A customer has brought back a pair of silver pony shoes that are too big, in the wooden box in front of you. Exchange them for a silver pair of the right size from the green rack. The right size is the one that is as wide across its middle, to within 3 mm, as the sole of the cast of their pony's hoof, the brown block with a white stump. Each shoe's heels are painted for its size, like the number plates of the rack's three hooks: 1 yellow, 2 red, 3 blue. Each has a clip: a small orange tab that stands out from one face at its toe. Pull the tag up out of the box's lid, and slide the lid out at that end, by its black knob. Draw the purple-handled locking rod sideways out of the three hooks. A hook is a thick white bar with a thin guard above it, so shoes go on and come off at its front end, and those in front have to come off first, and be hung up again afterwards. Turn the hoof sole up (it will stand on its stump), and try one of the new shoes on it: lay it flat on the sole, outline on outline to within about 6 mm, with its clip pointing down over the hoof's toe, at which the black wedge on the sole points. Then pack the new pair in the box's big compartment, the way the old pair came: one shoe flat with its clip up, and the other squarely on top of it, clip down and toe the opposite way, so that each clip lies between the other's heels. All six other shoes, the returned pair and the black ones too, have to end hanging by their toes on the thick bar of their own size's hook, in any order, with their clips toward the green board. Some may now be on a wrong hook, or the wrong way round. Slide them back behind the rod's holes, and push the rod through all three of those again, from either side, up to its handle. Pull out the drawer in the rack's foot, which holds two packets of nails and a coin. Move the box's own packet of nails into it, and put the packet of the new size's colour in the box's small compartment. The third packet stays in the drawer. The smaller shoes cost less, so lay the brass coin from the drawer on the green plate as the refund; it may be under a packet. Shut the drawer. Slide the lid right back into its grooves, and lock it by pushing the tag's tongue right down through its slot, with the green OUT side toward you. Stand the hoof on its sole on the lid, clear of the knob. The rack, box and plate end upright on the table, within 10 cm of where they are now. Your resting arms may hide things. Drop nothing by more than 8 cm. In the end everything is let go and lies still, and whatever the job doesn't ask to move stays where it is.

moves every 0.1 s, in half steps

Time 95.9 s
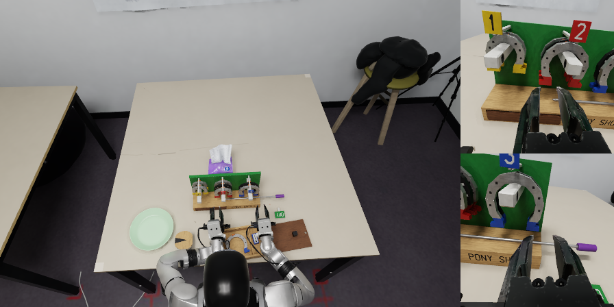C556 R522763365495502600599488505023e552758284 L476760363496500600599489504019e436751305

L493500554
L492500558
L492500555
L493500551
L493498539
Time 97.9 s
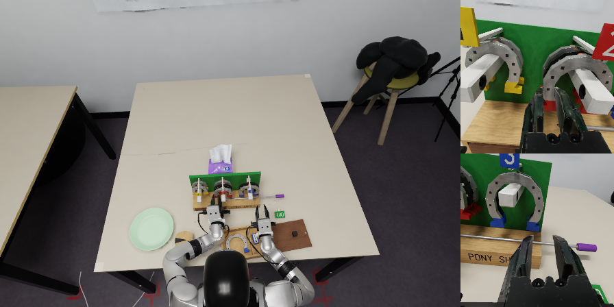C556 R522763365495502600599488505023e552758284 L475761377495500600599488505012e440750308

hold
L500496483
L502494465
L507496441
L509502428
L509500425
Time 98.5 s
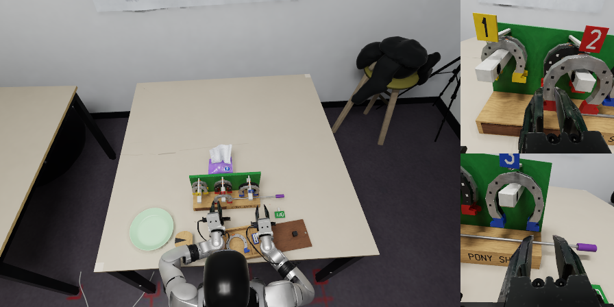C556 R522763365495502600599488505023e552759284 L475760367494500600599488506013e436750306

L509500428
R475496497500500506500 L486500439e467516462
R448494495503500511500 L462502451501504501490e452510452
R411494488501500518500 L421494473
R391492485504498521500 L403488488504504499490
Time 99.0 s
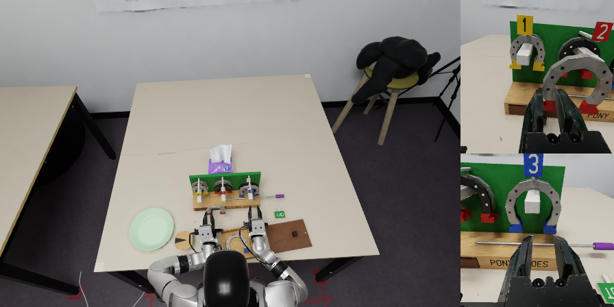C556 R512762364496501600600498504023e546761286 L465760357494499600599491506013e427749298

R384492483501498521500 L390492492
R389494485500498520500 L393498495499504493490
R411496494498498516500 L415498495499502493490
R432498504498498510500 L435498499
R464500506 L468502498
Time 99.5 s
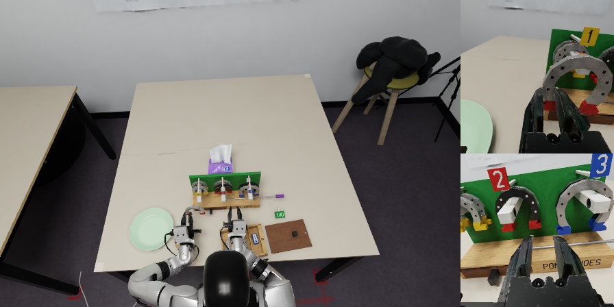C556 R493760363496501600599512504023e532765289 L446759356495499600599489505013e416741288

R479500501 L482504498e495502483
R490500498 L493506498e497506489
R489496497 L493504498
R489496497
R489496497 L497504497
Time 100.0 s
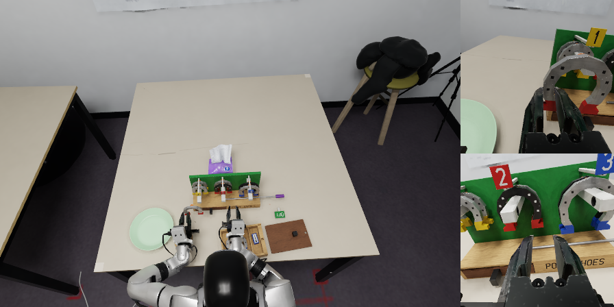C556 R492761364496501600599512504023e531765290 L444759356495499600599488505013e415741287

R490496498 L497504497
R493498498 L497502497
R496498498
hold
hold
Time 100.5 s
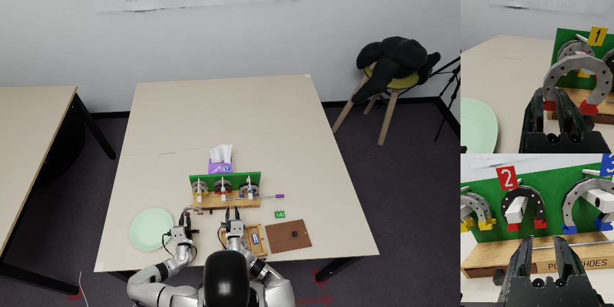C556 R491760363495500600599512505023e530764291 L444759356495499600599488505013e415741287

hold
R498500518
R498500538
R500504552499498501500
R503508555
R502510557494500503500
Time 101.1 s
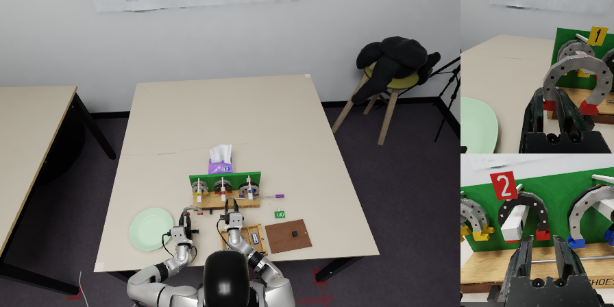C556 R490759372494499600599511506023e527762296 L444759356495499600599488505013e415741287

R502508557494500503500
R502508551
R502504545
R503504535
R504504530
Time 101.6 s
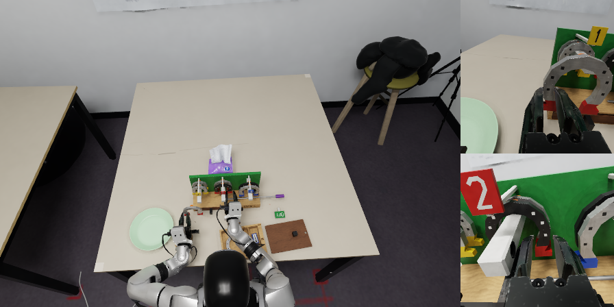C556 R489760382493501600599511507023e523759302 L444759356495499600599488505013e415741287

R505502517
R505502509
R504500504
R504500504
R503498503
